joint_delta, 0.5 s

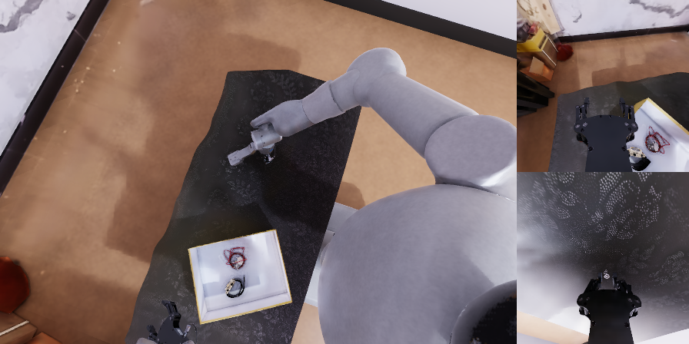R joints 43 40 -91 -65 57 48 7, 348 -282 11, 0 1 -100, 65 -76 0, 24. L joints 15 27 -4 -105 -21 36 -9, 458 324 228, 80 -11 -59, -15 -99 -2, 69. Camera 287 -37 1021, 6 -17 -98, -94 -35 0

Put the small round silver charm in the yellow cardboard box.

R497496499506499497499476
